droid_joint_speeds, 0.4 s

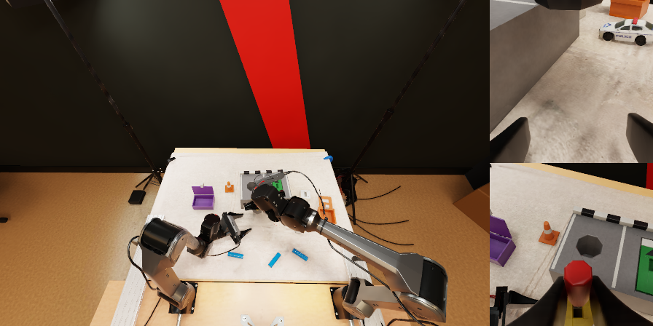R joints 56 80 -70 39 27 15, 300 20 249, 73 27 -63, 37 -93 3, 16. L joints -22 103 -13 -55 35 11, 270 74 43, 45 -81 -38, -87 -49 1, 70. Camera -68 43 876, 63 4 -77, 2 -100 -3

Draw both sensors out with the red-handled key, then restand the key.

[-0.08, 0.00, 0.52, -0.61, -0.26, -0.22, 1.00, 0.00, 0.00, 0.00, 0.00, 0.00, 0.00, 0.28]
